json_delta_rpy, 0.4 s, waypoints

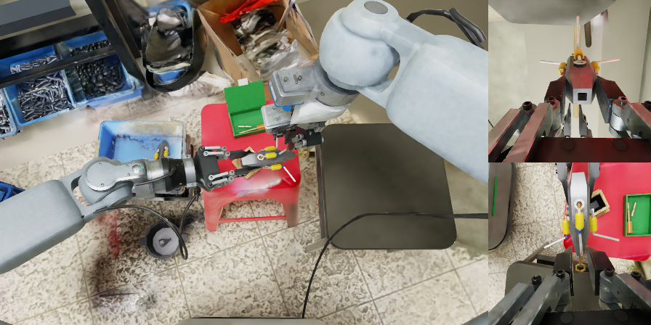R 402 -75 629, -6 19 -98, 97 22 -1, 15. L 390 -9 566, 21 -95 -21, 98 22 0, 29. Camera 154 3 1285, 31 1 -95, 0 -100 -1

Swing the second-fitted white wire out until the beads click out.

{"right": {"position": {"x": 4.0, "y": -4.0, "z": 20.0}, "rotation": {"roll": 0.5, "pitch": -0.3, "yaw": -0.1}, "grip": 0.16}, "left": {"position": {"x": -0.1, "y": -0.1, "z": 0.5}, "grip": 0.00}}
